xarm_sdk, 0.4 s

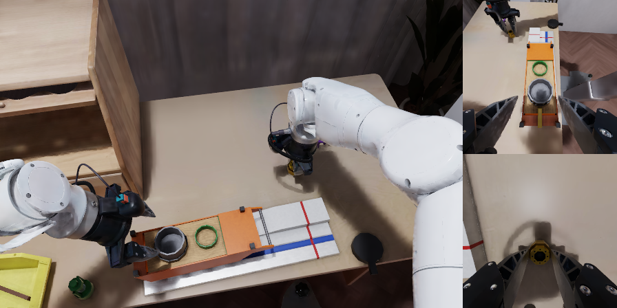R 539 -250 30, 0 1 -100, 100 3 0, 38. L 338 111 180, 5 -51 -86, -100 -9 0, 69. Camera 88 -12 817, 54 -8 -84, -14 -99 0
right.set_servo_cartesian([539.1, -249.8, 29.9, 179.9, -0.4, 91.6])
right.set_gripper_position(371)
left.set_servo_cartesian([337.6, 110.9, 180.1, -179.8, -30.9, -84.6])
left.set_gripper_position(684)

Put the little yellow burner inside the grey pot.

right.set_servo_cartesian([537.0, -248.0, 40.0, 180.4, -0.4, 92.1])
right.set_gripper_position(0)
left.set_servo_cartesian([333.9, 120.9, 175.2, -179.7, -28.9, -85.3])
left.set_gripper_position(609)
